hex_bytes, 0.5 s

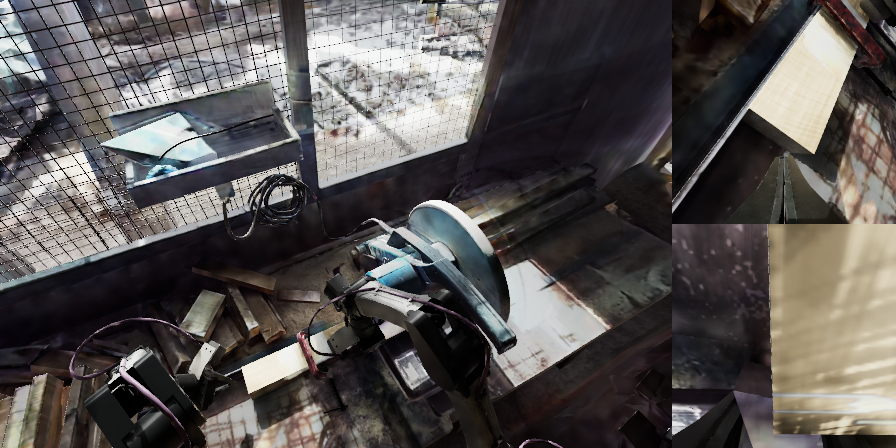R 62 889 442, 17 98 9, -46 -1 89, 43. L -272 839 315, 65 68 34, 74 -45 -50, 0. Camera 908, -2 71 70, 100 3 0

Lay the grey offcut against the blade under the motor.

8018C981180A801825FFF800800800800800800FFF
